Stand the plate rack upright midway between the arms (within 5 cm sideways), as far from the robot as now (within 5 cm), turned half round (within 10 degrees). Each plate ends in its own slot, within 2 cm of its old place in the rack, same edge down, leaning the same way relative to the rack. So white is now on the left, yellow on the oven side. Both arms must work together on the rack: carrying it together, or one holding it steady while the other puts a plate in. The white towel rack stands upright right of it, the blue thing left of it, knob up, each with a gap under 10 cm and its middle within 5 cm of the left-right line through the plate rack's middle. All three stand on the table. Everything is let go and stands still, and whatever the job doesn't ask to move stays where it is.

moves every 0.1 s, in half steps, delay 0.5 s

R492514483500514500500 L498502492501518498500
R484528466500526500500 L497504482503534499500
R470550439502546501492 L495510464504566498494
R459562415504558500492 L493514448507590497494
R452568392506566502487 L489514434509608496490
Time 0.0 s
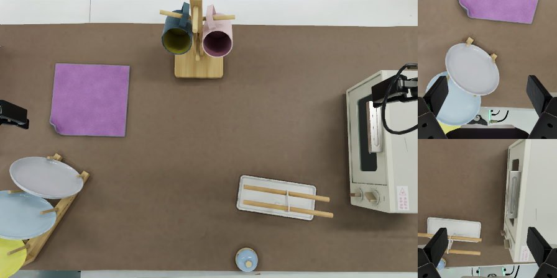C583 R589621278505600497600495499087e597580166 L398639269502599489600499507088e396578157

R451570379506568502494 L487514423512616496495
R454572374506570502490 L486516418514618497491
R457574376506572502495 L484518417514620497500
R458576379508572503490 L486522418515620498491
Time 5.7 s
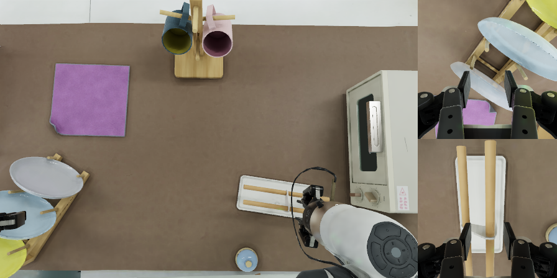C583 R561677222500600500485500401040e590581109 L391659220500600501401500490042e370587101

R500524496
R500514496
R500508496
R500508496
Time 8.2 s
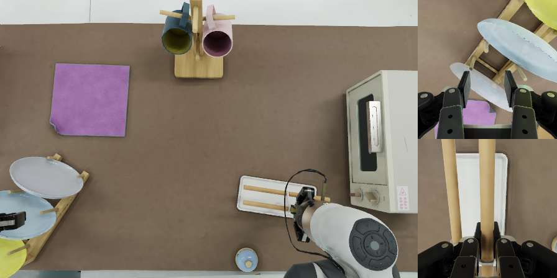C583 R561687221500600500486500401013e590580111 L391659220500600500401500490042e370587101

R501484510
R501494510
R501496510
R501496510
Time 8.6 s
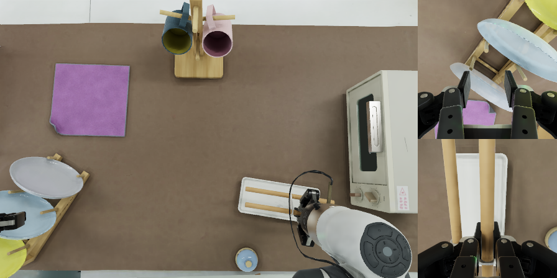C583 R561682220500600499485499401013e590581108 L391659220500600500401500490042e370587101

R501496510
R501498510
R499500509
R498502506
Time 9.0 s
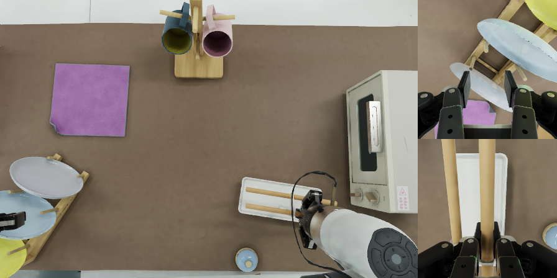C583 R561677220499600500485500401014e590582106 L391659220500600500401500490042e370587101

R497504505
R498504503
R498504503
hold
hold
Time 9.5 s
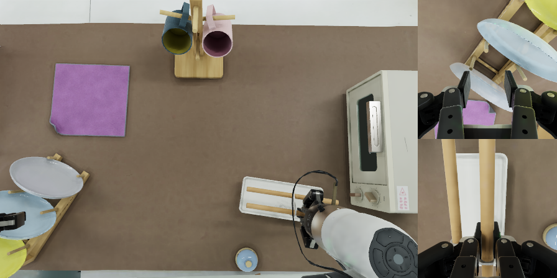C583 R561676221500600501486501401014e590582106 L391659220500600500401500490042e370587101

hold
hold
hold
R525498506
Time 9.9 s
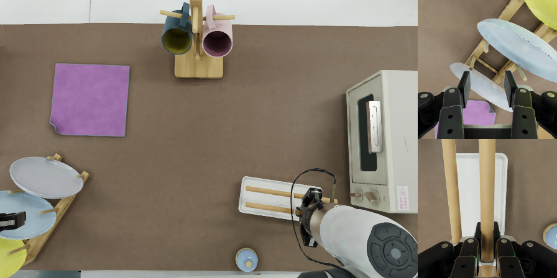C583 R561677221500600499486499401014e590582108 L391659220500600500401500490042e370587101

R545500514
R567516521
R578532523
R559546516
R533554507
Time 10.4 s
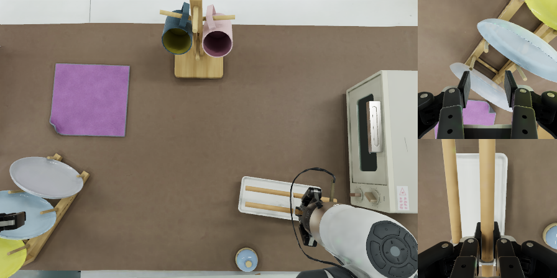C583 R561677221500600499486499401013e590581108 L391659220500600500401500490042e370587101

R512550500
R503544499
R499540497
R499538497
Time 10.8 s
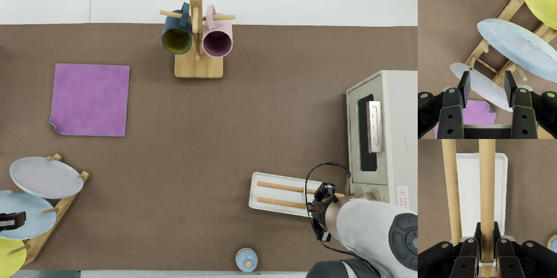C583 R569678224500600499485499401013e590581110 L391659220500600500401500490042e370587101

R498530496
R496524495
R496516495
R496514495
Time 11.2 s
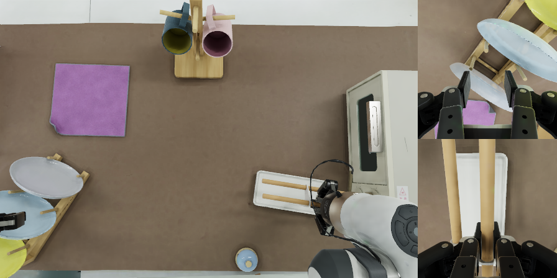C583 R573683226499600498485498401013e590580113 L391659220500600500401500490042e370587101

R498512496506498499524
R498512496506498499524
R497510493503498499524
R498506492502498501514
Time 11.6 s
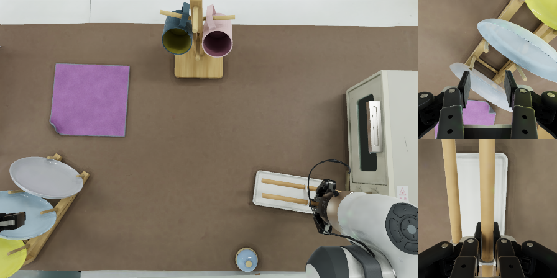C583 R573686226500600498485498401013e590579114 L391659220500600500401500490042e370587101

R500504493
R499500494
R499498494
R498496496
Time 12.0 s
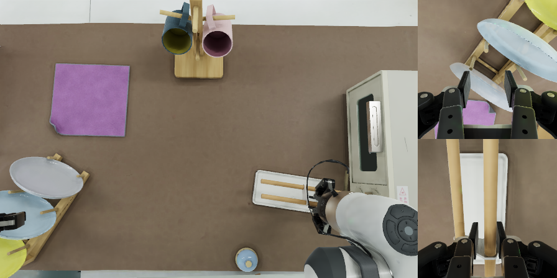C583 R572687226500600499486499401030e590579114 L391659220500600500401500490042e370587101

R498496496
R498496496
R499496497
hold
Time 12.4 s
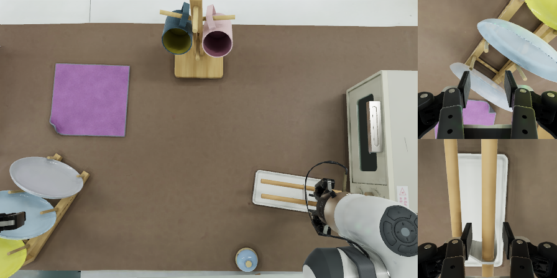C583 R573688226501600499487500401038e590579114 L391659220500600500401500490042e370587101

R499484497500492500500
R498470499498484499500
R498444496498470499500
R498422496498460499500
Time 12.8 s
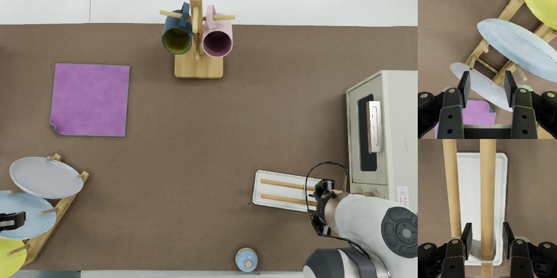C583 R572688225500600500486500401038e590580114 L391659220500600500401500490042e370587101

R485424483498452499500
R474436470498450496500
R462462452499448494510
R452480441499448494510
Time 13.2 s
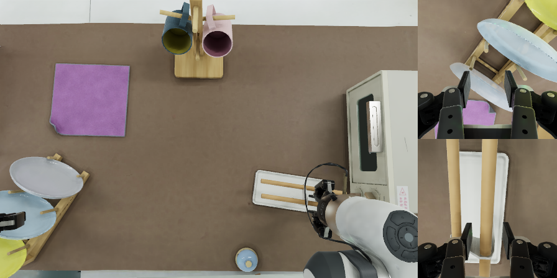C583 R572686225500600501491501400037e590580112 L391659220500600500401500490042e370587101

R452492437499446494515
R453502435499446494506
R456512435499448494510
R456518435499448497505
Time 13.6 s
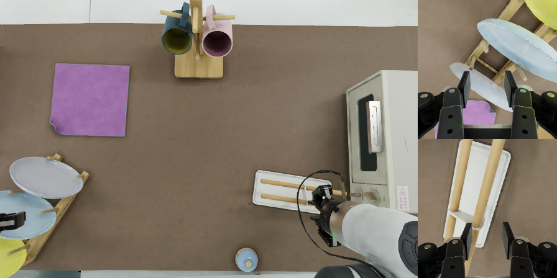C583 R568677222498600501515501401038e593582106 L391659220500600500401500490042e370587101

R453526435499448497510
R451532436499448497506
R448542436499448497511
R446550440501448498506
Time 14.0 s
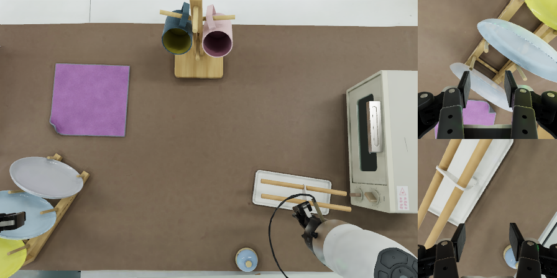C583 R559676212499600501543501410053e598585100 L391659220500600500401500490042e370587101

R449556442501448498511
R450560445501448498505
R450562447501448498510
R448562448501448498505
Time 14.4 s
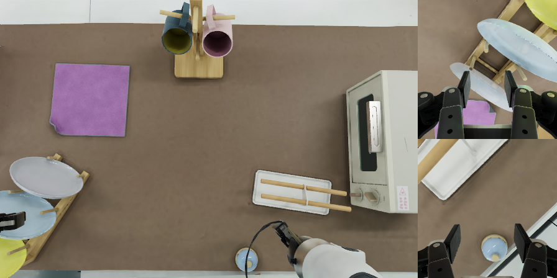C583 R551679202499600499566500425063e604586097 L391659220500600500401500490042e370587101

R445564449499448497510
R443566448498448496505
R448560455496456495508
R452554463495464497500
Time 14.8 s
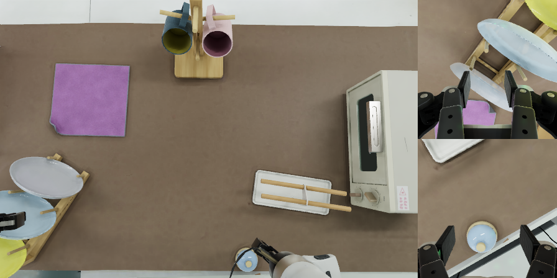C583 R543687192499600500584501446074e609587098 L391659220500600500401500490042e370587101

R464538478495478497500
R474526488494488498500
R482516495494494498500
R485512498494496498500
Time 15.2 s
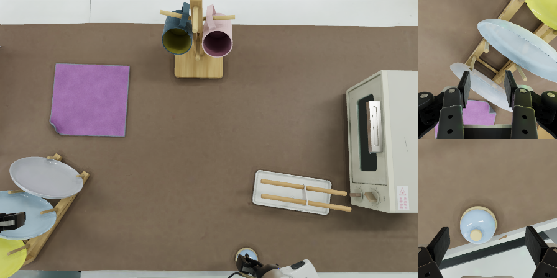C583 R537695184499600503596502470084e613586100 L391659220500600500401500490042e370587101

R485510498495498497500
R485510498495498497500
R485508498495498497500
R487506499
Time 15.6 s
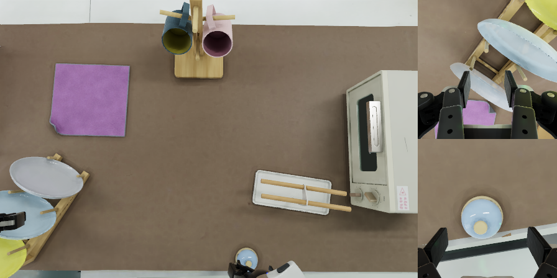C583 R534699181499600503598501482087e612584104 L391659220500600500401500490042e370587101

R488502500
R493500503
R498498503
R504496505
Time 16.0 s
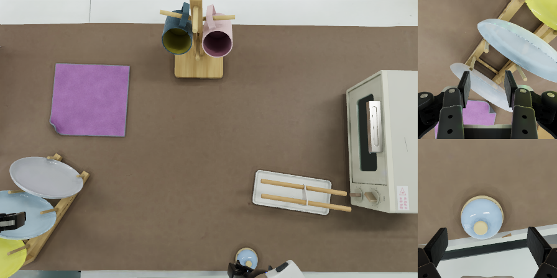C583 R533700181499600502598501483087e611583105 L391659220500600500401500490042e370587101

R507496504
R508496505
R508496505
R508496505
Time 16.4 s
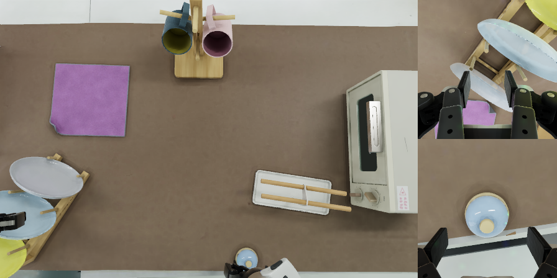C583 R531701180500600499599500484087e609582108 L391659220500600500401500490042e370587101

R507496504
R506496502
R506496502
R504496500
R504496500
R503496499
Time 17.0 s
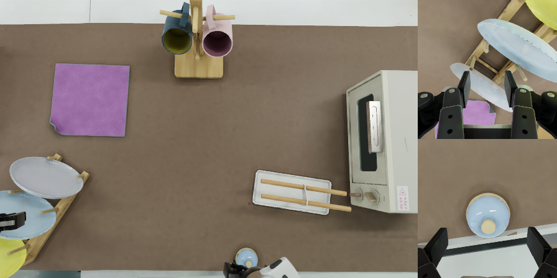C583 R531701180500600499599500483087e609581108 L391659220500600500401500490042e370587101

R504498498
R504498498
R504500498
R504502498
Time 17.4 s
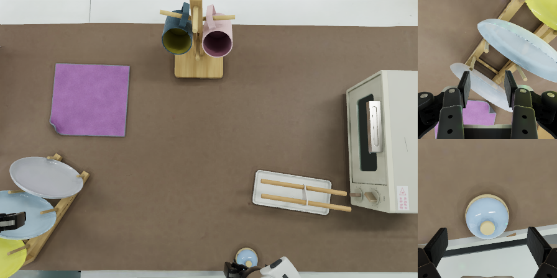C583 R531701181500600499599500483087e609581108 L391659220500600500401500490042e370587101

R503502499
R503504499
R503504499
R503510499
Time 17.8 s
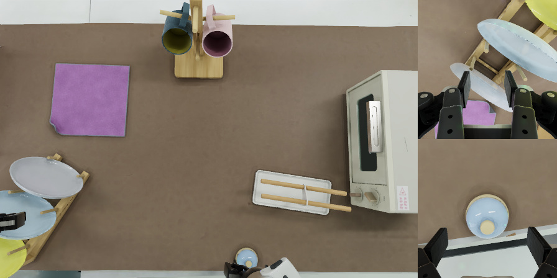C583 R531700181500600500599500484087e609582107 L391659220500600500401500490042e370587101

R501514498
R499518497
R496522500
R493524500
R491526499
R489524498
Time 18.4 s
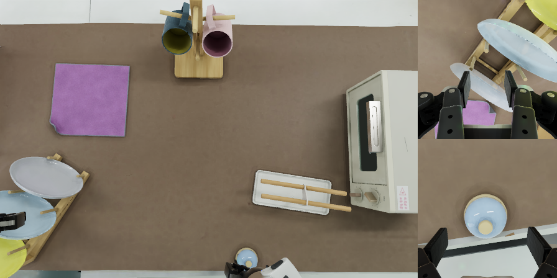C583 R532701180501600500599499484087e609582107 L391659220500600500401500490042e370587101

R487526499
R485528498
R485532498495502504500
R483536497495502504500
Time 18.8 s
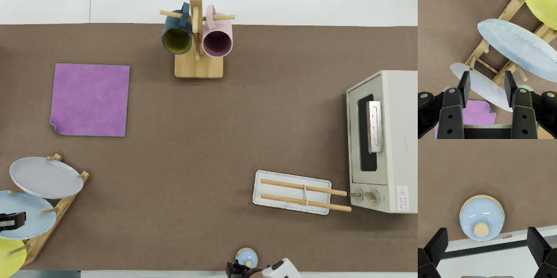C583 R533703180502600501599498484087e609582107 L391659220500600500401500490042e370587101

R482538495493502503500
R480538494493502503500
R480532494493502503500e464484534
R480532494492502505500e464484534
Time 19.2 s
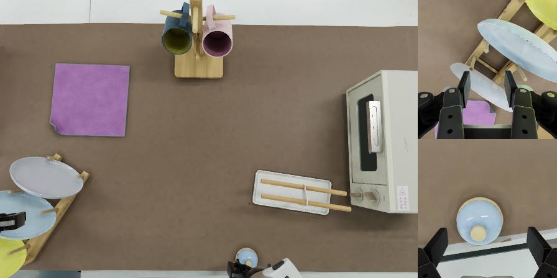C583 R534704180502600502599499484087e609582107 L391659220500600500401500490042e370587101

R482532495492502505500
R482534495494500506500
R482536495494500506500
R480536494492498505500
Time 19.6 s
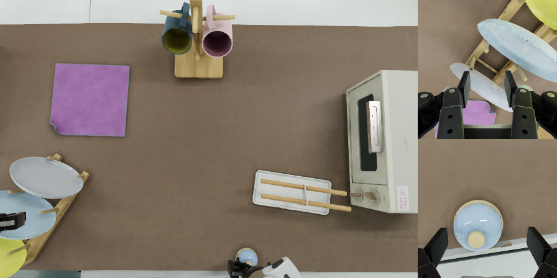C583 R534707181502600503599499484087e607581108 L391659220500600500401500490042e370587101

R481536493492498505500
R480532494492498505500
R480534494492500505500
R483534494492500505500
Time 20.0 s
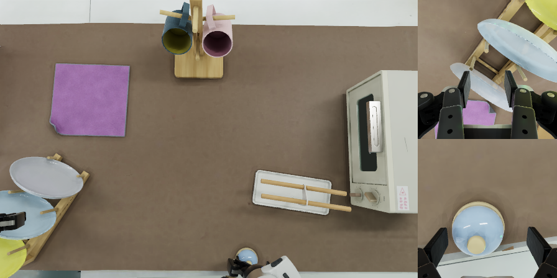C583 R534709181502600503598499482087e605581109 L391659220500600500401500490042e370587101

R483536494492500505500
R483538494492500505500
R483532494493500503500
R483532494493500503500
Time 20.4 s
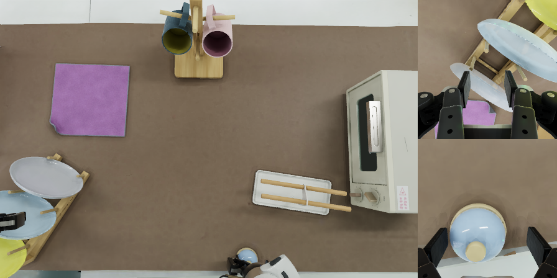C583 R534712181502600503599499483087e603580112 L391659220500600500401500490042e370587101

R481532493492500505500
R483536494492500505500
R483538494492500505500
R484534492493500503500e462490542
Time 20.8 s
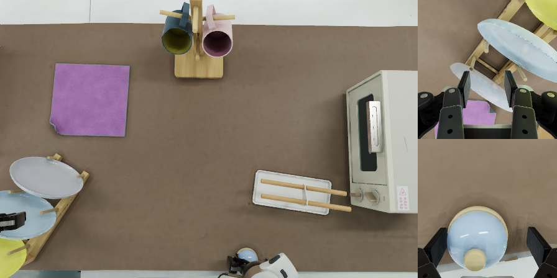C583 R534715181502600503598499483087e602579114 L391659220500600500401500490042e370587101

R484534492493500503500e462492542
R485536490492500502500
R500500500500500500500
R500500500
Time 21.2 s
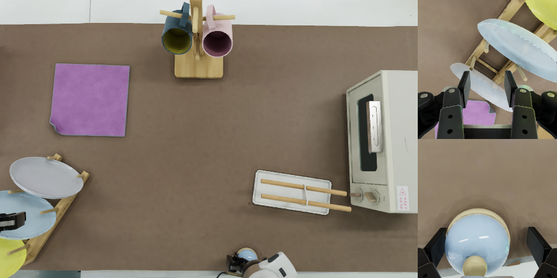C583 R534717181502600503599499483087e600578116 L391659220500600500401500490042e370587101

R501498498
hold
R498498496
R497498498
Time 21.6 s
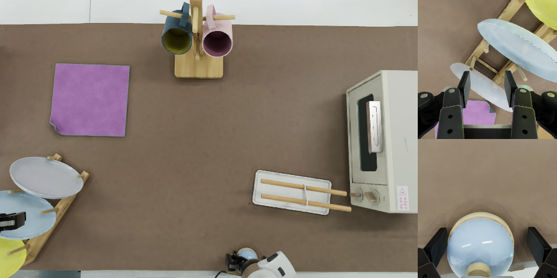C583 R533718182501600505598500483087e598578116 L391659220500600500401500490042e370587101

R495498497
R495492497493500503500
R495484497488500504500
R488484490490498505500 Le465508511
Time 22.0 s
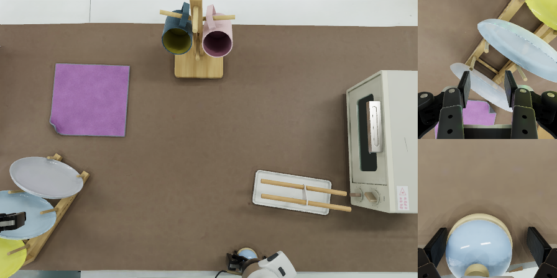C583 R534718182502600505598499482087e598578116 L391659220500600500401500490042e370587101

R478486486491498506500 Le452512512
R475490487494498506500
R480494487495496504500
R481494488495496504500 L494500498
R481496488497496505500 L493498500
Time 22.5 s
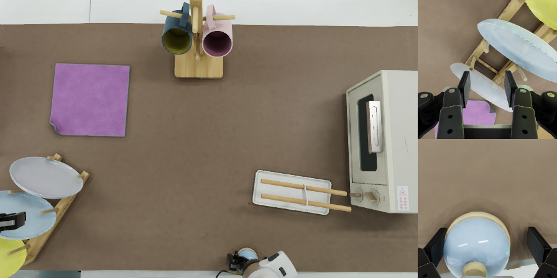C583 R534717181502600503598498481087e598578115 L391659220500600500401500490042e370587101

R483496489497496505500 L493498500
R483496489497496505500 L496498502
R485496493
R490498496
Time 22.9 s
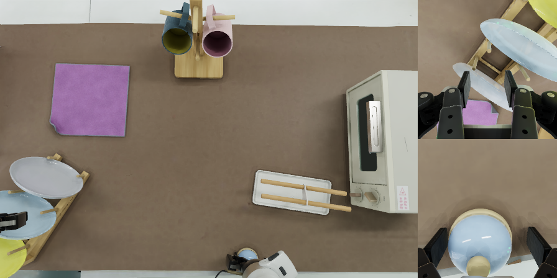C583 R534716181502600501598499481087e599579115 L392659220501600501401501490042e365589102

R496498500
R499500502498500499460
R500502500498502499460
R500502500498500499460
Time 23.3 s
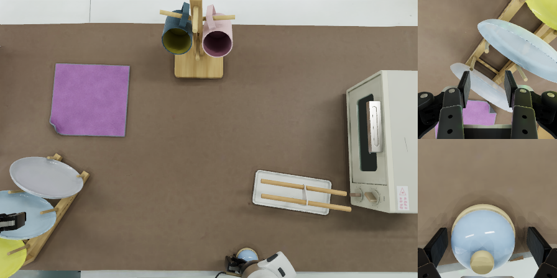C583 R532716180500600501598500482087e599579115 L391659220500600501401500490042e364589102

R500504500498500499460
R500502500500500500460
R500502500500500500460
R500502500500500500460
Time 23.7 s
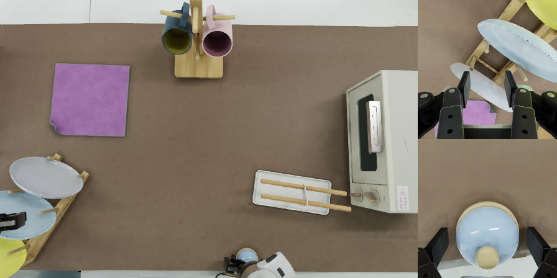C583 R531715180499600500599501483078e600578115 L391659220500600501401500490042e364589102

hold
hold
hold
hold
